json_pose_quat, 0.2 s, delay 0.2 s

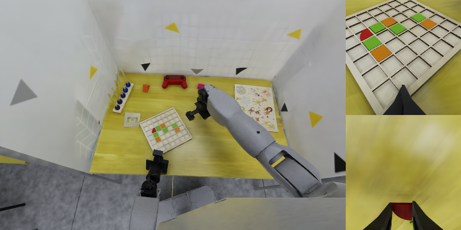R 508 -243 42, -9 -6 -99, 98 17 -10, 24. L 390 38 23, 75 -42 -51, -50 -87 -1, 0. Base. Head -17 64. Camera 178 37 886, 42 -13 -90, -31 -95 -1
{"right": {"position": [0.508, -0.243, 0.042], "rotation": [0.014, -0.642, -0.765, 0.052], "gripper": 0.024}, "left": {"position": [0.390, 0.038, 0.023], "rotation": [0.124, 0.840, -0.226, 0.478], "gripper": 0.000}, "base": [0.000, 0.000, 0.000], "head": [-0.305, 1.124]}

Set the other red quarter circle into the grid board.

{"right": {"position": [0.512, -0.221, 0.048], "rotation": [0.024, -0.533, -0.843, 0.067], "gripper": 0.022}, "left": {"position": [0.388, 0.038, 0.021], "rotation": [0.122, 0.846, -0.228, 0.466]}, "head": [-0.305, 1.126]}
